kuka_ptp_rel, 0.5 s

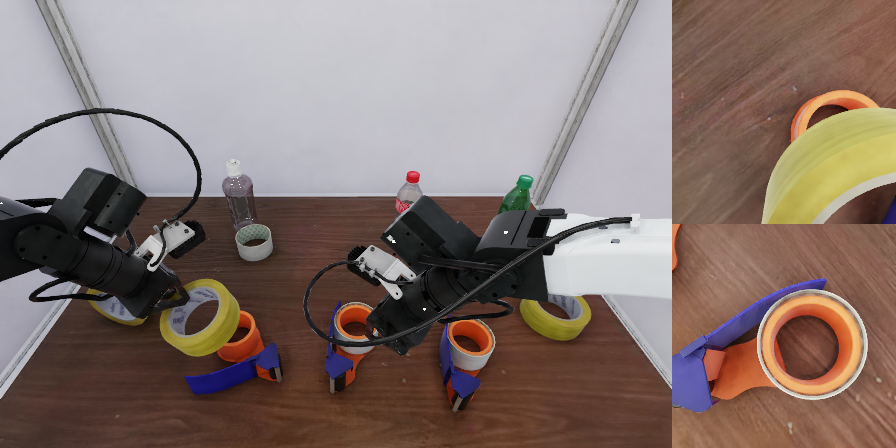R joints 55 94 70 -36 1 3, 235 -69 127, 30 39 -87, 79 -61 0, 69. L joints -24 73 53 -42 8 13, 270 255 140, 37 -32 -87, -64 -77 1, 18. Camera -80 6 575, 77 0 -63, 0 -100 0

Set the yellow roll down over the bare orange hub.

R: GRIP(69.6)
L: PTP_REL {A1 -0.60, A2 4.21, A3 -4.17, A4 8.30, A5 -0.54, A6 -0.68}
L: GRIP(3.0)
